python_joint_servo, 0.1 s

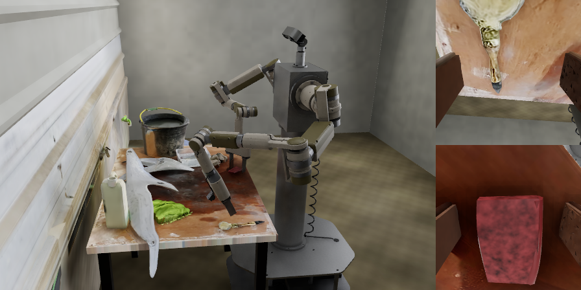R joints -33 74 -117 -123 -96 56, 262 -101 15, 1 0 -100, -68 73 -1, 71. L joints 11 36 -93 -102 98 -50, 377 424 80, -42 -7 -90, 17 -99 0, 71. Camera 565 1775 835, -10 -93 -34, -99 11 0
right.servo_j([-0.578, 1.285, -2.037, -2.151, -1.675, 0.971])
right.gripper.move(0.071)
left.servo_j([0.186, 0.632, -1.629, -1.785, 1.715, -0.871])
left.gripper.move(0.071)

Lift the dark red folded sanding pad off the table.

right.servo_j([-0.582, 1.284, -2.035, -2.153, -1.673, 0.972])
left.gripper.move(0.072)
